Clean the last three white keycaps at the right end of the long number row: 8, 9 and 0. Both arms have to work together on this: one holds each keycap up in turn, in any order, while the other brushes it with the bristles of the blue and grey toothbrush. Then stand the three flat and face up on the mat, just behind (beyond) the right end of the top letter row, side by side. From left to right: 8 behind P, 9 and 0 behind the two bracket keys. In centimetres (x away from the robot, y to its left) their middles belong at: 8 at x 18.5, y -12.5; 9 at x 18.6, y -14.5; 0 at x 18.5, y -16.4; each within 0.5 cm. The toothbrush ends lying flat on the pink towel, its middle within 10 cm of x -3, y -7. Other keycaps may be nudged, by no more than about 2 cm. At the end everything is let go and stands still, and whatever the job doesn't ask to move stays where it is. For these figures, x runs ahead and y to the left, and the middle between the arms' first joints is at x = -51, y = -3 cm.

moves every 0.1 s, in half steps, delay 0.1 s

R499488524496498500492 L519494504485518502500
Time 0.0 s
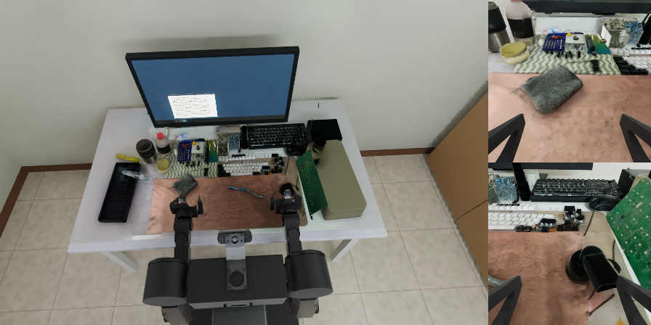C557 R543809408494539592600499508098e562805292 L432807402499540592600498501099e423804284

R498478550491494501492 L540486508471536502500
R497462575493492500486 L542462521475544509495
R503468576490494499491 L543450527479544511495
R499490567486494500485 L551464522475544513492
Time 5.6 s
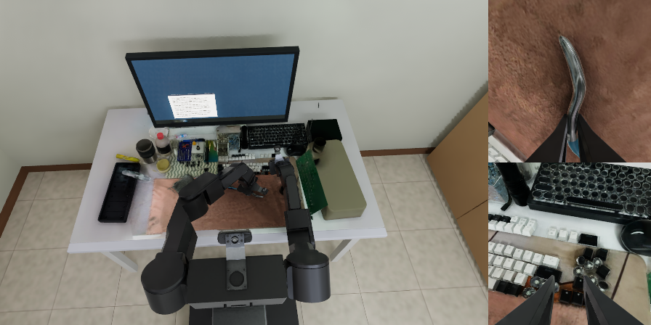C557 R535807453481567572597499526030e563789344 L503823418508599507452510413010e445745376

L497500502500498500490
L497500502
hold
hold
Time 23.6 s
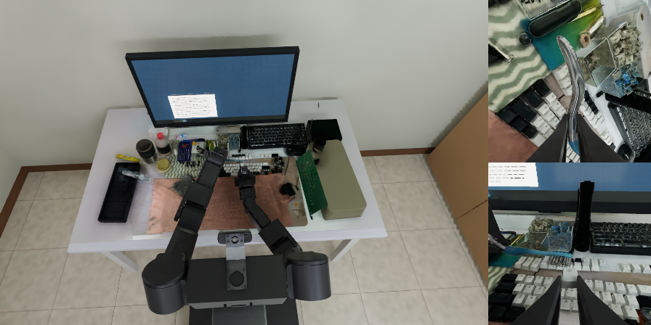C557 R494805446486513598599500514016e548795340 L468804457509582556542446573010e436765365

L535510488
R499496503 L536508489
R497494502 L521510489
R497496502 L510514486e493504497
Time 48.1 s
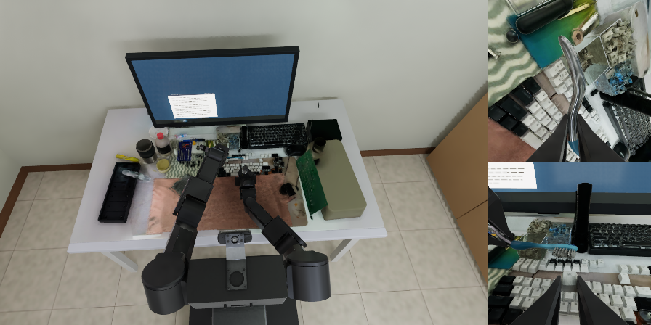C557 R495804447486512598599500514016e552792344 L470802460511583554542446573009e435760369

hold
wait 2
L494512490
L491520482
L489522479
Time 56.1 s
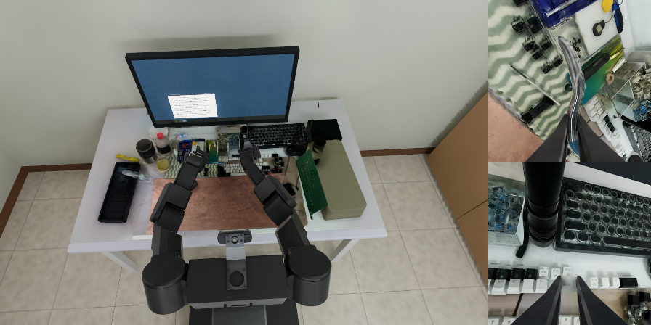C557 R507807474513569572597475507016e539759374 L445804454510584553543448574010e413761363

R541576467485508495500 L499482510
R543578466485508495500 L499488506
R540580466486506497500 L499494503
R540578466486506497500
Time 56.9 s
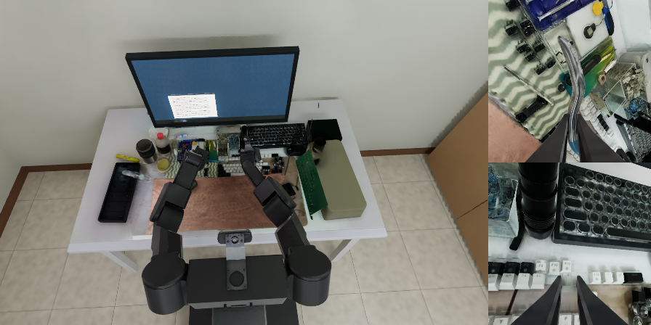C557 R508812472513569571597475507016e539760374 L445803455510583554543447573009e413760363

R540560473488506496500
R538560474488506496500
R538558474488506496500
R531548478489506497500
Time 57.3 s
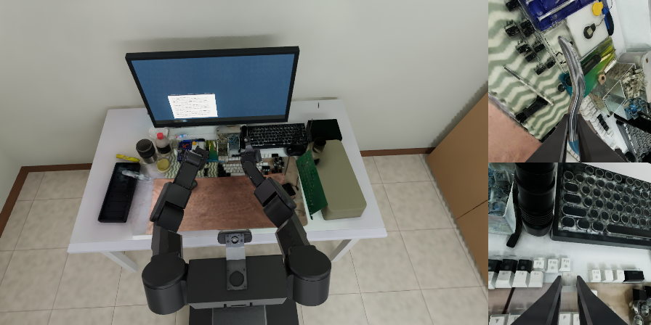C557 R509815470514571569597475507016e540761373 L445802455510583554543447573009e413760363

R523530488493504497500
R513514494
R505506497
R503506498
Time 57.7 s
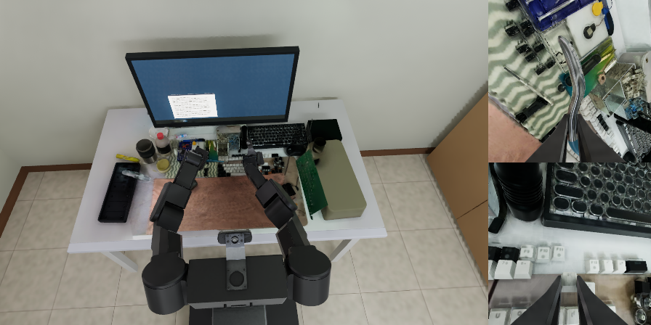C557 R512819469515572567596474506016e541763372 L445802455510583554543447573009e413760363

R503504498
R502504499
hold
hold
hold
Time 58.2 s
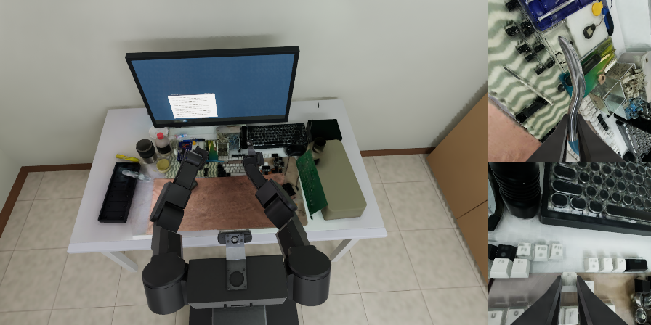C557 R513819468516573567596474506016e541763372 L445802455510583554543447573009e413760363

hold
R502502496
R506506494
R506506494
R500498496
R497498495
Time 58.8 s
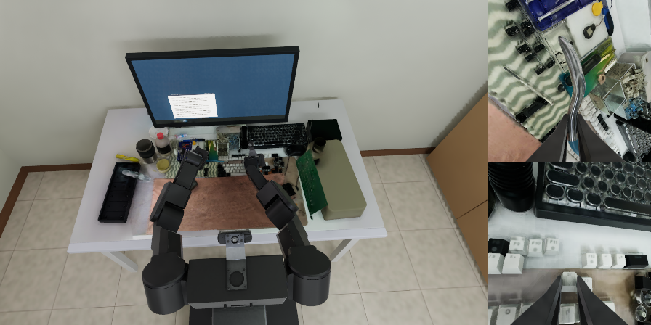C557 R514821467517573566596474505016e542764372 L445802455510583554543447573009e413760363

R493498497
R494498499
R494498499
R494498499
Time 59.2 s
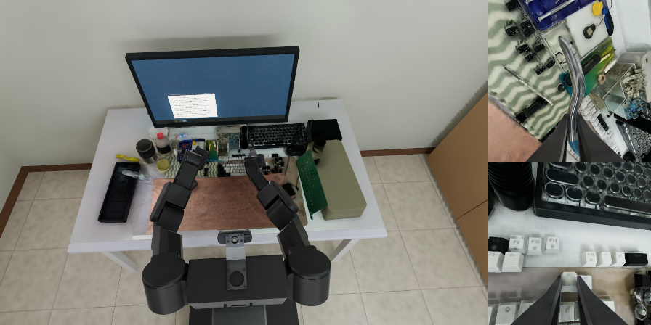C557 R514821467516573566596474505016e542765371 L445802455510583554543447573009e413760363

R494498499
R496498500
hold
hold
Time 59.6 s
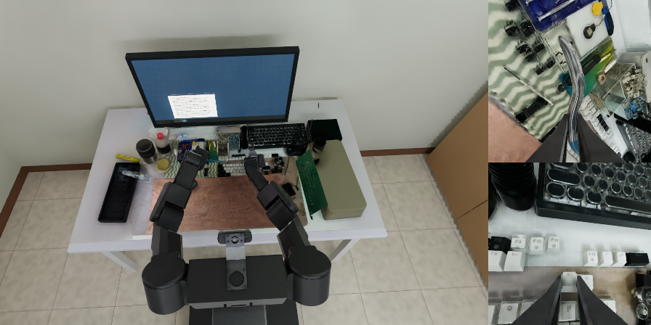C557 R514821467516573566596474505016e542765371 L445802455510583554543447573009e413760363

hold
R498498501500500500514
R498498501500500500506
hold
hold
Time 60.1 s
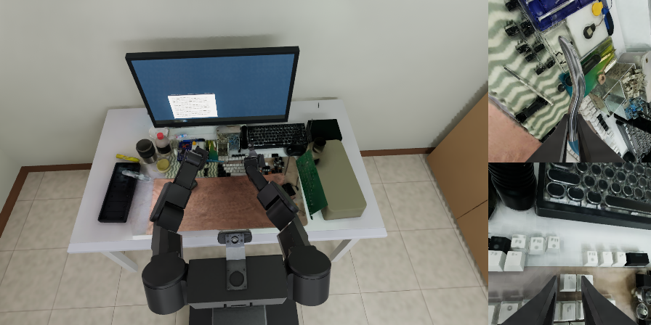C557 R514821467516573567596474505023e542765371 L445802455510583554543447573009e413760363

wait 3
R499492506
R499484510
R500470514
R502454522
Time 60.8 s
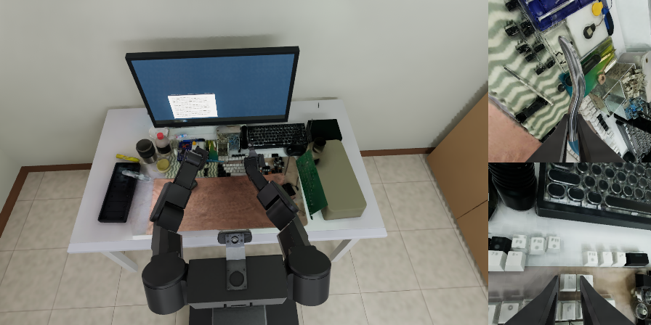C557 R514820467516574566596474505022e542764372 L445802455510583554543447573009e413760363

R485462528508496509500
R471476532512494519500
R461492524512494528505
R458500519512494530505
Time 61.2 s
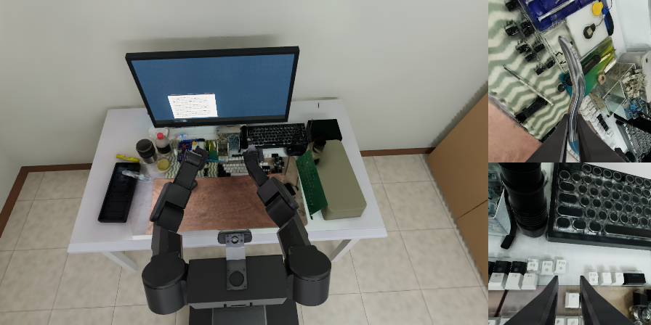C557 R509813474505569573598483509023e542761373 L445802455510583554543447573009e413760363

R472506508505496520500
R479508504504500514500
R475506506505498516500
R469508503503496517500
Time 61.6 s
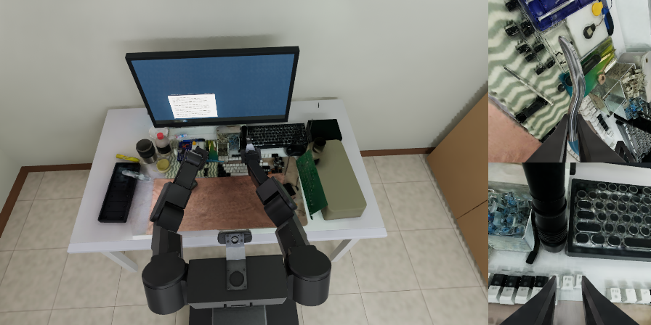C557 R502813475492563577599497513026e540761373 L445802455510583554543447573009e413760363

R480510498502500511500
R492514495
R495518492
R494520490
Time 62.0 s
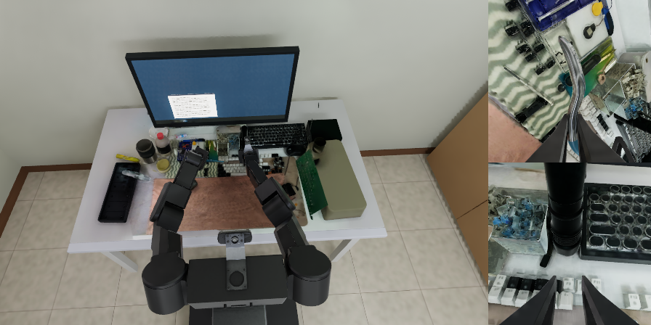C557 R500814476490562578599499514026e539762373 L445802455510583554543447573009e413760363

R495520489
R496526486
R497524488
R497516492
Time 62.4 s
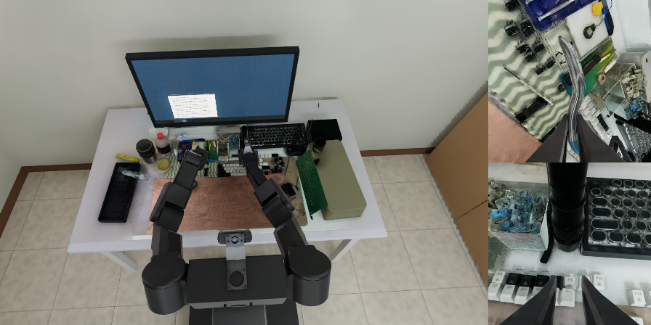C557 R500816474490562578599499513026e539763372 L445802455510583554543447573009e413760363

R497510495
R498508497
R498508497
R498508497
R498506497
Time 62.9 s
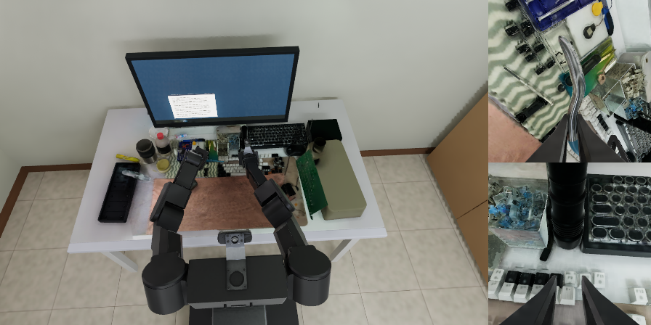C557 R500817474490562578599499513026e539763372 L445802455510583554543447573009e413760363

R498504497
R499504498
hold
hold
hold
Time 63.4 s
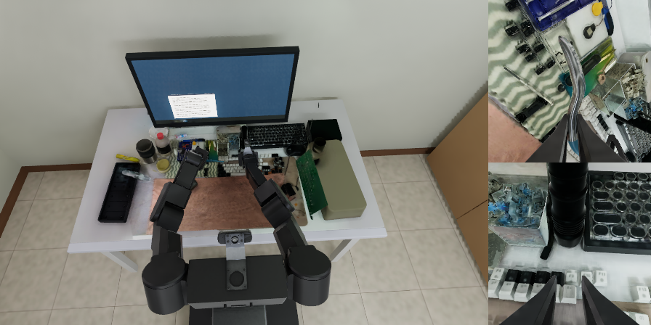C557 R499817474490562577599500513026e538763372 L445802455510583554543447573009e413760363

hold
R501504497500500500495
R500508496500500500495
R500514493500500500492
R502516492500500500492
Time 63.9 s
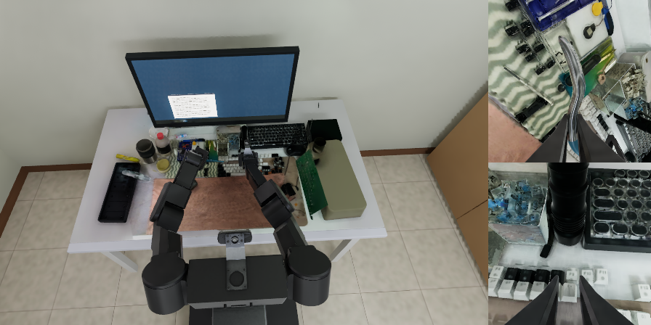C557 R499819473490562577599500513019e538764372 L445802455510583554543447573009e413760363

R506516491500500500492
R509516492500500500494
R516510495500500500495
R522514493
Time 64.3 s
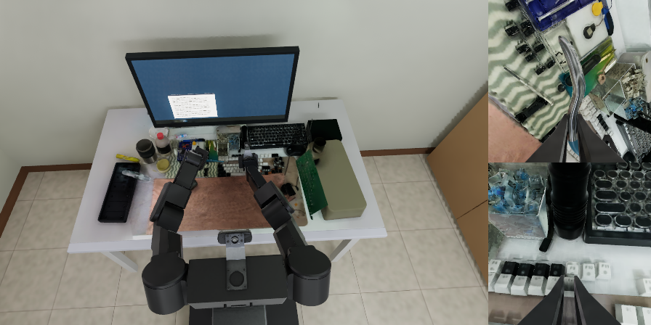C557 R499820472490562578599500513006e539765371 L445802455510583554543447573009e413760363

R530512495
R534510498
R531510497
R524510497
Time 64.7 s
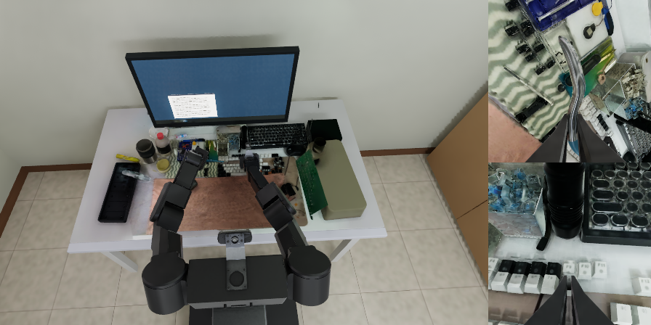C557 R501820472489562578599501514004e540766370 L445802455510583554543447573009e413760363

R517508497
R515506498
R515494505
R515480512
